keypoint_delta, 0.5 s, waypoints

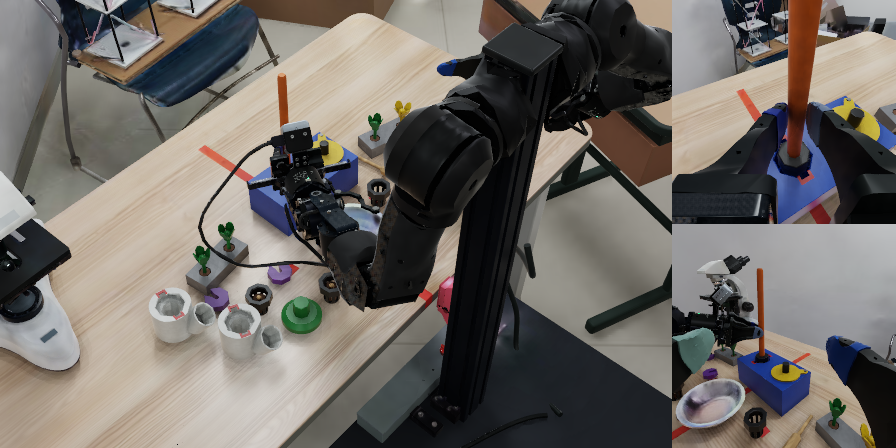R 175 895 1098, -97 -24 -2, -2 0 100, 90. L -81 977 1045, -28 18 94, 96 0 29, 15. Camera 1126, 0 74 67, 100 0 0

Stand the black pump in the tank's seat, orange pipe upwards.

R500500500500500495500500504 L500515500487501497515501505
